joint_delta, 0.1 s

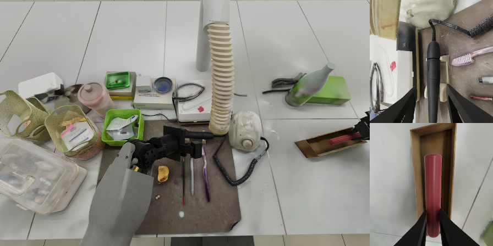R joints -29 -72 56 96 9 -5 66, 458 -419 98, -3 16 -99, 97 23 0, 18. L joints -14 24 -8 -109 -40 -7 56, 462 146 84, 43 -59 -68, -83 4 -55, 42. Camera 274 157 633, 41 0 -91, -1 -100 0

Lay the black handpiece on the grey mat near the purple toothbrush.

R513504486501505502504482 L500500500500500500500501
